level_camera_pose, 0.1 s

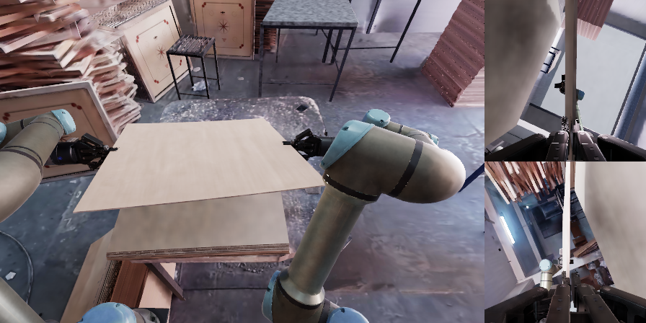R 150 663 632, -100 -2 7, -4 92 -39, 5. L -443 606 560, 99 10 13, 4 -92 39, 5. Camera 895, -2 77 64, 100 2 0
R537666408400498507496592461005 L389652390599510513504408539005

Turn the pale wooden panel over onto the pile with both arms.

R537670408400497509494594466000 L388655391599510512505406534000
